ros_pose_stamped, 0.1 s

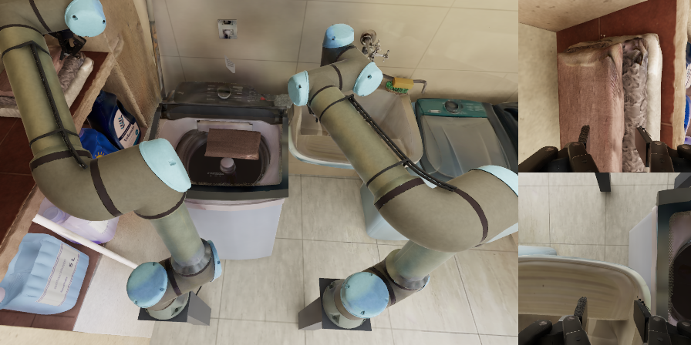R 549 -213 327, 1 -9 -100, 0 100 -9, 51. L 545 603 553, 1 60 -80, -3 -80 -60, 50. Camera -138 5 1059, 53 0 -85, 4 -100 2
right_pose: {position: {x: 0.5491, y: -0.2128, z: 0.3267}, orientation: {x: 0.002, y: 0.999, z: -0.047, w: 0.005}}
right_gripper: {position: 0.0507}
left_pose: {position: {x: 0.5452, y: 0.6031, z: 0.5534}, orientation: {x: -0.948, y: 0.016, z: -0.002, w: 0.319}}
left_gripper: {position: 0.0502}

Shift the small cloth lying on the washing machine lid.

right_pose: {position: {x: 0.5283, y: -0.2506, z: 0.3294}, orientation: {x: 0.003, y: 0.999, z: -0.047, w: -0.002}}
right_gripper: {position: 0.0500}
left_pose: {position: {x: 0.5453, y: 0.6030, z: 0.5533}, orientation: {x: -0.948, y: 0.016, z: -0.001, w: 0.319}}
left_gripper: {position: 0.0503}
